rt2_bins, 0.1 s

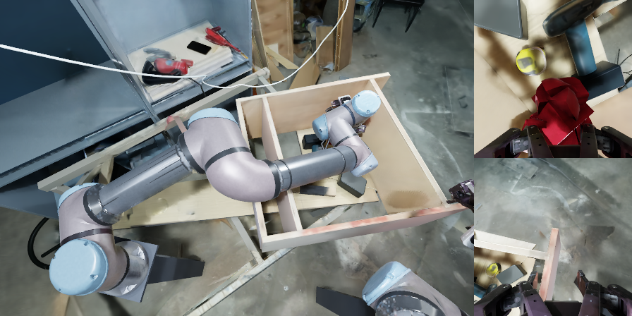R 294 -466 347, 19 -19 -96, -86 -50 -7, 64. L 668 -252 106, 32 -7 -95, 21 98 0, 51. Camera 74 18 966, 41 15 -90, 19 -98 -8

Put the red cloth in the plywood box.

0 128 128 128 128 128 128 71 128 128 128 128 128 128 200
